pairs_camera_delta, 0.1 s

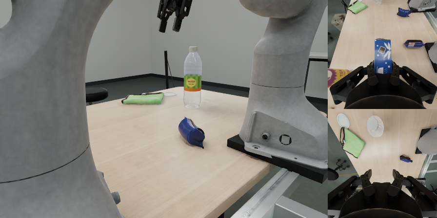R 17 -254 727, -22 97 12, 57 22 -79, 66. L -379 14 442, 44 68 59, 63 25 -74, 47. Camera 256, -1 -96 -29

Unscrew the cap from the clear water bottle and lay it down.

R: position x=+20 y=-10 z=+28 rotation rx=+2.7 ry=+1.1 rz=-3.4 grip=+1 | L: position x=-23 y=+30 z=-22 rotation rx=-4.7 ry=-0.6 rz=+3.7 grip=+1
